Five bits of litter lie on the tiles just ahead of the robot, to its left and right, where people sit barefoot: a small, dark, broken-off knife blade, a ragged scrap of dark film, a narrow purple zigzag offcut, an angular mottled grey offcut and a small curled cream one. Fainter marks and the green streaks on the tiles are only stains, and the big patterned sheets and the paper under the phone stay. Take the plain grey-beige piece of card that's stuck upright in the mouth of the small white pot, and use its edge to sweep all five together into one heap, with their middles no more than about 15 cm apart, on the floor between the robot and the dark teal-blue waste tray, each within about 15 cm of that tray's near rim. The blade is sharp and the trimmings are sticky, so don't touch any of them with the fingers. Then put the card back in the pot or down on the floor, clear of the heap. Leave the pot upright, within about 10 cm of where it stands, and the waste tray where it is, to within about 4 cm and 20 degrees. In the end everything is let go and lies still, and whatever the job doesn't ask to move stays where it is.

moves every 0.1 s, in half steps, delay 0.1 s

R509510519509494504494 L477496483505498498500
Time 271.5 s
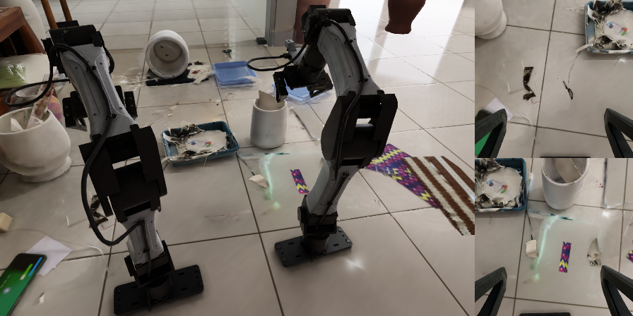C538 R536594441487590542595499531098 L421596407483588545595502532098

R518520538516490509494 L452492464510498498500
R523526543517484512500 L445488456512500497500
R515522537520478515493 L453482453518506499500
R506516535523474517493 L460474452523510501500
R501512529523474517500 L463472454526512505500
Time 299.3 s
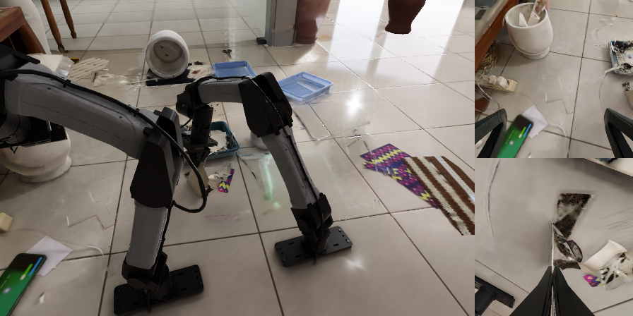C538 R464652435488595470574529560003 L395585378467566568591503541098

R479382519527502507498
R470402529526504520498
R486428533521506518498
R492430534519506517498
R490430533518504519498
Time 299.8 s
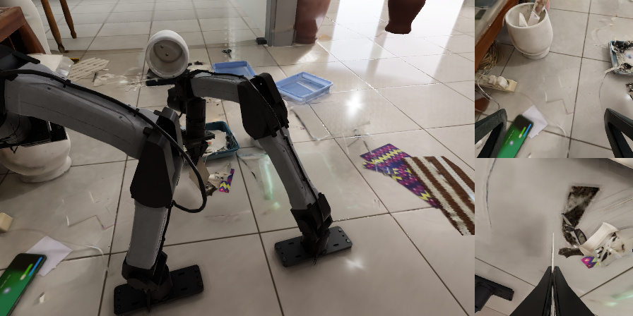C538 R464646433496596474575520563003 L395585378467566568591503541098

R488430534519504521498
R491438526516504518498
R497446518513502514498
R498458514510502511498
R500476511506502507498
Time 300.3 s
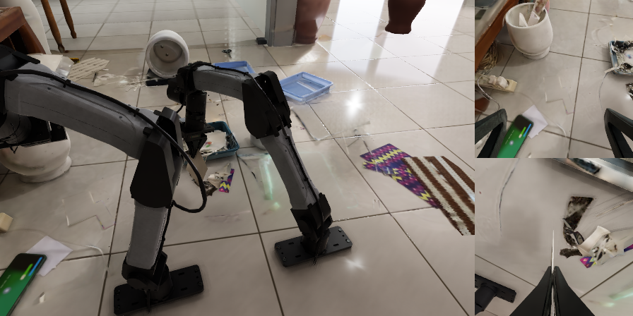C538 R463639435490597480575521563003 L395585378467566568591503541098

R499496506
R499504502
R500506500
R501506498
R501506498
R501506498
R502506496
R501506498
R502506496
R502506496
R477510482497506503498
R452514466496512509498
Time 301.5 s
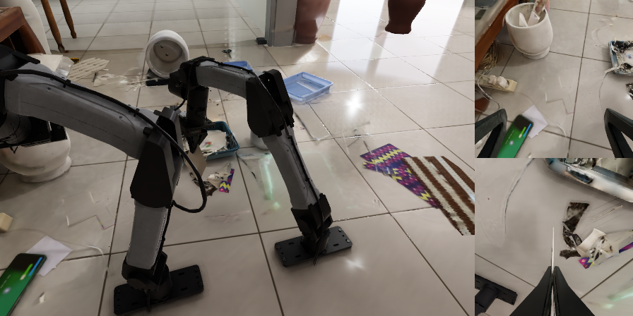C538 R462636437487598482575521563003 L395585378467566568591503541098

R449510461494514508498
R444506443489518515498
R440502441489526526498
R444502439485532529498
R451498433483536530498
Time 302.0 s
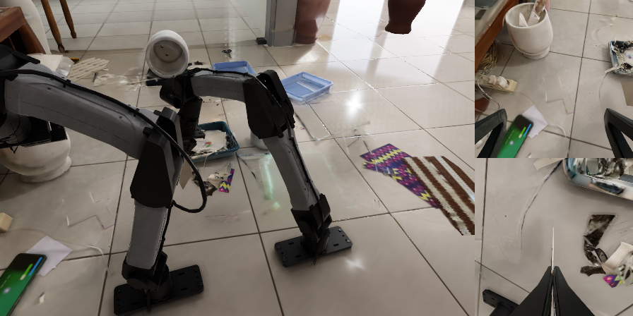C538 R452641433475596486579529555003 L395585378467566568591503541098

R453498432481536529498
R458502432479536528498
R458506432477536527498
R460508432477536527498
R462512431478536525498
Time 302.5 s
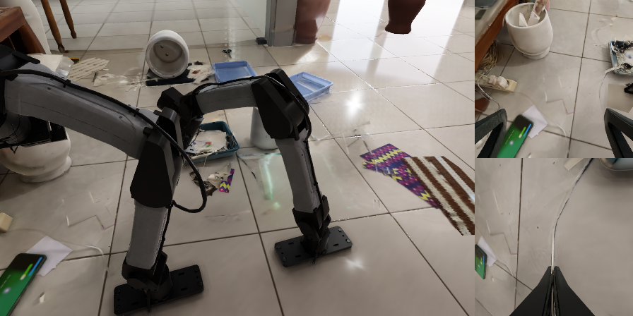C538 R443643425450586491579550535003 L395585378467566568591503541098

R464512432478536525498
R462516431478536525498
R461520435479538524498
R459528439480540522498
R455532443480540520498
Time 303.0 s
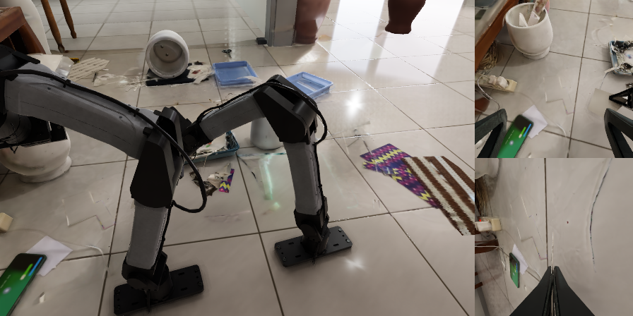C538 R433646414430571496570570515003 L395585378467566568591503541098

R456538455482538516498
R462548468484534511498
R473566477486528503498
R481570483488524497498
R484558487493518497498
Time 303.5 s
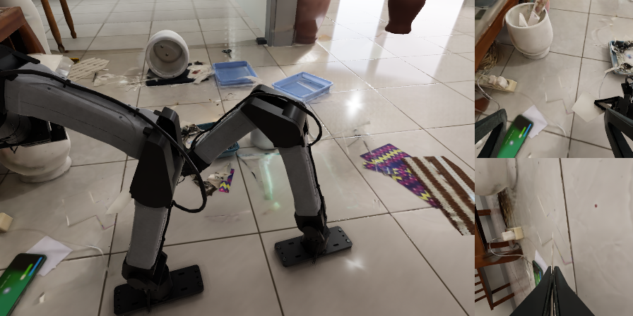C538 R423648407419558505558581498003 L395585378467566568591503541098

R486550492495512496498
R490546493496508494498
R490544493498506495498
R484534491
R482530490
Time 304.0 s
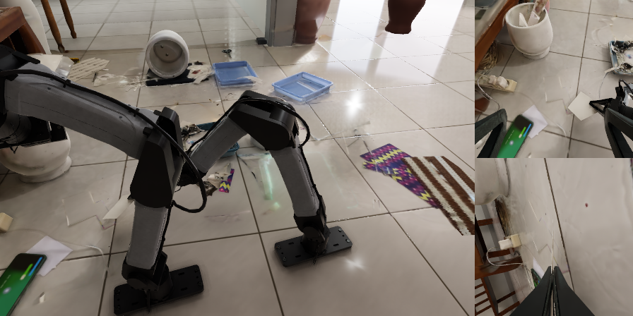C538 R421654407419558509558581492003 L395585378467566568591503541098

R481530489
R480520491
R480510491
R482506492
R483506493
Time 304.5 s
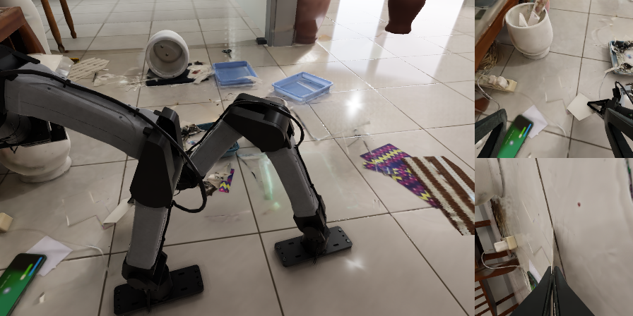C538 R421657406420559510559580491003 L395585378467566568591503541098

R483508493
R490506493
R495506496
R499506497
R500506500
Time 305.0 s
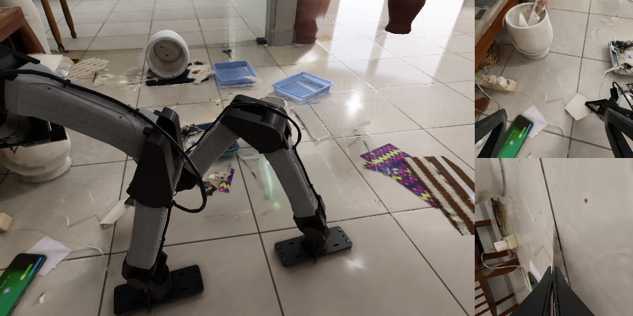C538 R418657406420559510558581491003 L395585378467566568591503541098

R500506500
R503506499
R503506499
R503506499
R503506499
R503504499
R503504499
R503504499
R503504499498500499523
R503504499498500499523
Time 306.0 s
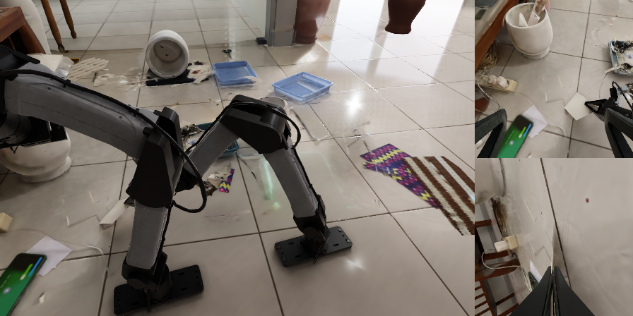C538 R418658406420559510558581491007 L395585378467566568591503541098

R503502499500500500514
R500494500
R500494500
R500494500
R531494494499500502505
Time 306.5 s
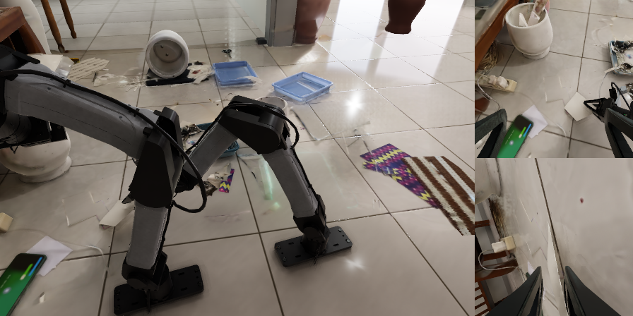C538 R418659406420560510559580491025 L395585378467566568591503541098

R560494487499500502505
R553488488
R550466491501500507515
R558458492502500510515
R548466495501500507507
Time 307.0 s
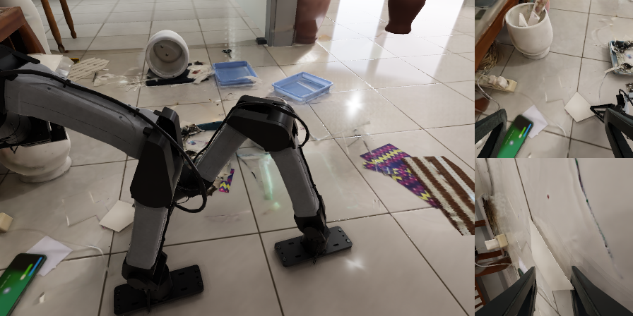C538 R429661403422562509561579490040 L395585378467566568591503541098

R538454497501500507520
R536442498501500507520
R531408498501500507529
R521380502501500507521
R502356505502500510524
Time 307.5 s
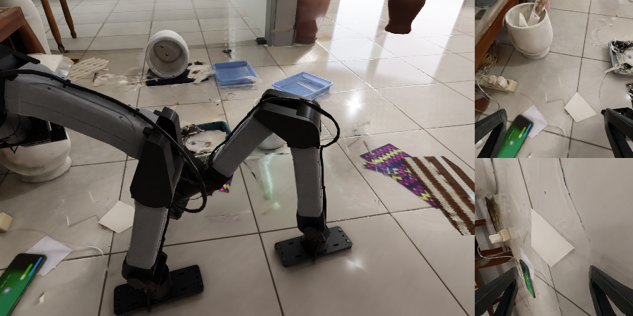C538 R438654400423563509562578490079 L395585378467566568591503541098

R483334510503500514515
R476364511504500517507
R482410512504500517500
R492456508502500510500
R497474507
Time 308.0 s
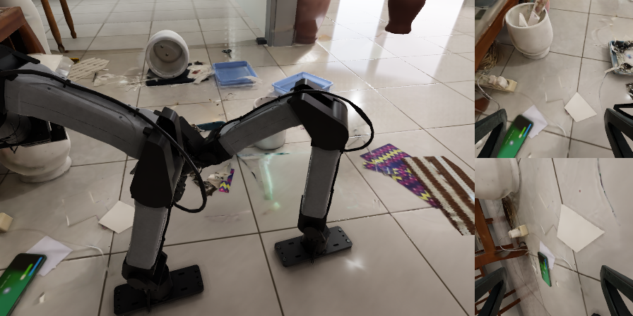C538 R438635400421561510560579491098 L395585378467566568591503541098

R495472507501500507500
R495472507501500507500
R495472507501500507500
R495474507501500507500
R498480506
R499490502
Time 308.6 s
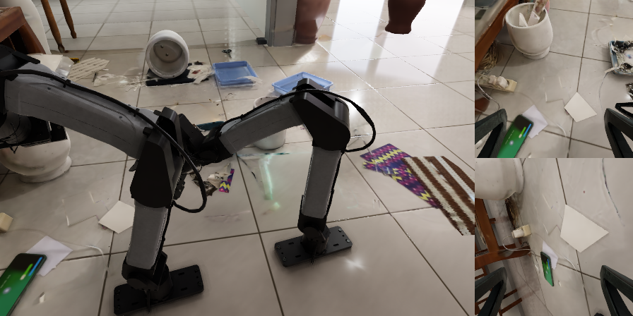C538 R437633401420559510559580491098 L395585378467566568591503541098

hold
hold
hold
hold
hold
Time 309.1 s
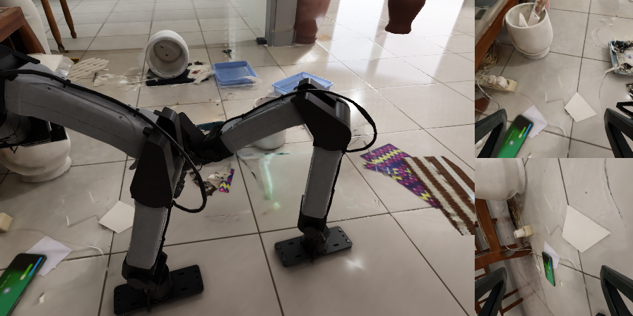C538 R437632401420559510558581491098 L395585378467566568591503541098

hold
hold
hold
hold
hold
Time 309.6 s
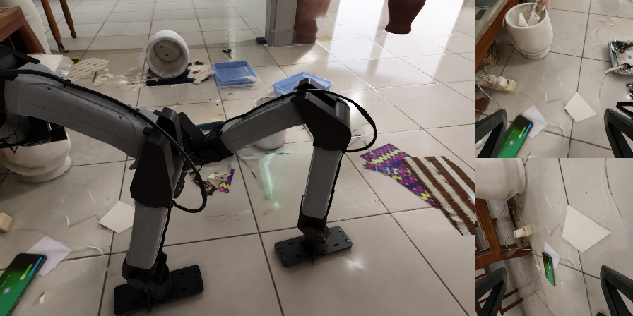C538 R437632401420559510558581491098 L395585378467566568591503541098

hold
hold
hold
hold
hold
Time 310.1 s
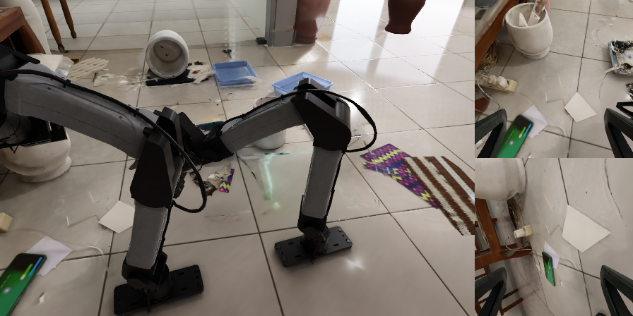C538 R437632401420559510558581491098 L395585378467566568591503541098

done
